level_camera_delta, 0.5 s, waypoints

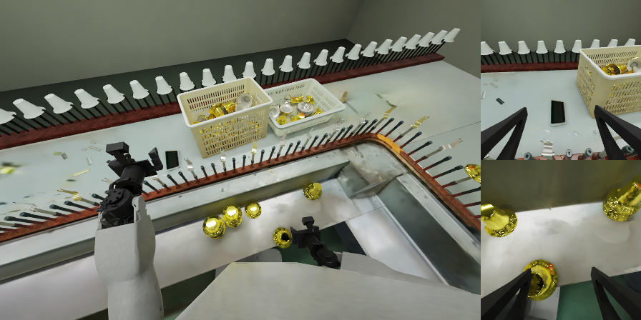R 285 796 103, -8 76 64, 99 -1 13, 78. L -348 435 297, -23 26 94, 97 0 24, 89. Base. Head 0 58. Camera 944, 0 85 53, 100 0 0

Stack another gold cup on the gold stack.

R450505451498501503502 L500500500500500500499 B500500500
